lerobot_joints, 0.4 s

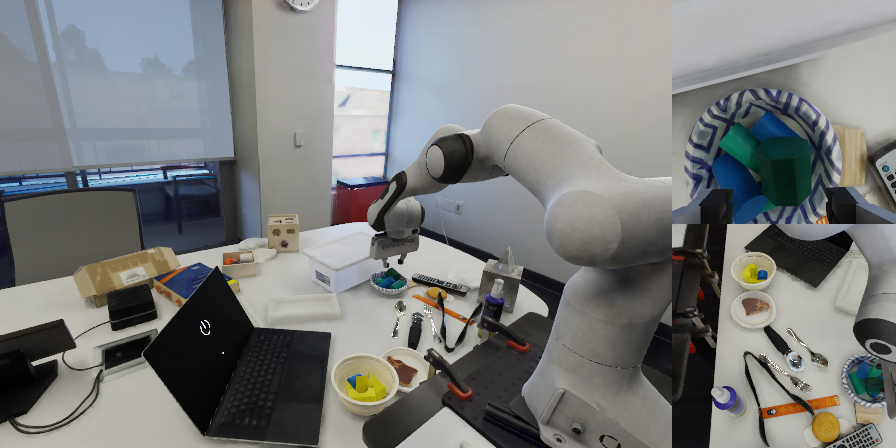R joints -19 69 -6 -70 9 137 26, 655 -290 101, -4 1 -100, -15 -99 -1, 52. Camera -84 572 651, 74 -58 -34, -61 -79 3
{"j1.pos": -19.1, "j2.pos": 69.3, "j3.pos": -6.3, "j4.pos": -70.3, "j5.pos": 8.5, "j6.pos": 136.8, "j7.pos": 26.0, "grip.pos": 66}

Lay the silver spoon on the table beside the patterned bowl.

{"j1.pos": -13.6, "j2.pos": 53.9, "j3.pos": -8.3, "j4.pos": -98.0, "j5.pos": 13.7, "j6.pos": 149.0, "j7.pos": 38.8, "grip.pos": 59}
